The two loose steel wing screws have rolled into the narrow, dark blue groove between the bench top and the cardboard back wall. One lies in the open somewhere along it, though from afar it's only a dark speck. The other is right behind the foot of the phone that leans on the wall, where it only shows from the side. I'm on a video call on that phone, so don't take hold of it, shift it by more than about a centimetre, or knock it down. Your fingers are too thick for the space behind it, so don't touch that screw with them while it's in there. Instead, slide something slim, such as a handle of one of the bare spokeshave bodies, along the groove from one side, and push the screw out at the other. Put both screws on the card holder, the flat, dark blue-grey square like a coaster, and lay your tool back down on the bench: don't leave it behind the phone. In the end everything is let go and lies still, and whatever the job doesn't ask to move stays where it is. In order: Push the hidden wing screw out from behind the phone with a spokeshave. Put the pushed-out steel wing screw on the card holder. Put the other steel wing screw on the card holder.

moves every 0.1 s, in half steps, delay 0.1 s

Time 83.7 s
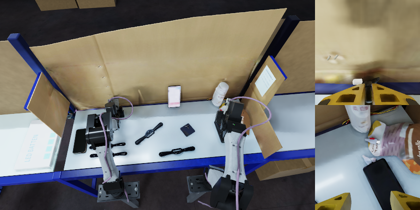C556 R581698366521571567595500470037 L426742410491552585599500510006

L502514491494500500495
L502514491494500500495
L502514491494502500505
L502514491
L502514491
L502514491
L502514491
L502514491
L502514491
L502514491
L501504490
L502494489
L504480487
L502464486
L505446480
L507430477
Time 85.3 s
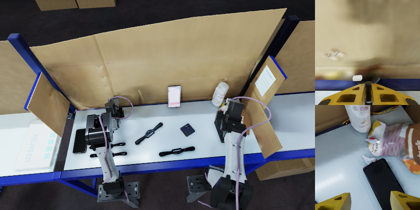C556 R581698366521571567595500470037 L427741409491555583599500510006

L516412468
L520392469509500502500
L533378476517502502500
L540370483523502505500
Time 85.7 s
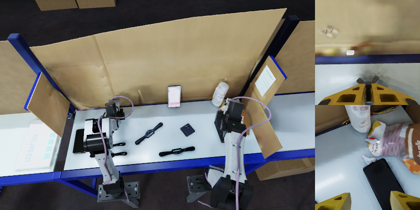C556 R581698366521571567595500470037 L430738401494563577600499508006

L555388485524502503500
L564408486524504503500
L562422489523502502500
L562426492523502502500
